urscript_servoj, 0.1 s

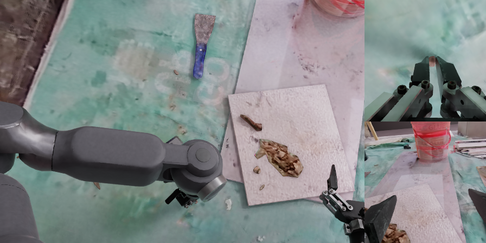R joints -101 76 34 128 13 -12 -1, 417 -216 193, 95 14 -26, 15 -99 0, 88. L joints 7 -51 62 -112 -150 -39 -77, 297 92 10, 0 0 -100, 82 -57 0, 10. Camera 93 59 1028, 36 11 -93, 30 -96 0
servoj([-1.7571, 1.3245, 0.5948, 2.2391, 0.2231, -0.2120, -0.0207]) # right
rq_move(0) # right
servoj([0.1257, -0.8902, 1.0796, -1.9546, -2.6253, -0.6848, -1.3381]) # left
rq_move(226) # left

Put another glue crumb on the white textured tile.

servoj([0.1294, -0.8911, 1.0822, -1.9527, -2.6231, -0.6852, -1.3348]) # left
rq_move(255) # left
